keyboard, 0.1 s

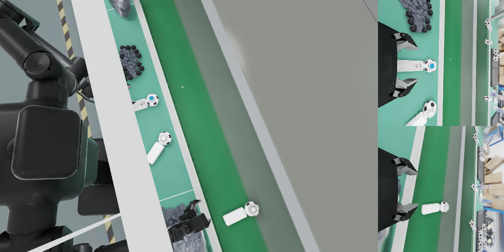R 66 1045 -114, 62 70 35, 47 2 -88, 80. L -286 1018 427, 56 81 18, 31 0 -95, 79. Camera 1158, 0 97 26, 100 0 0

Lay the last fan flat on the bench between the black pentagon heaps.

R> d19 f7 s13 k1 e1 j1
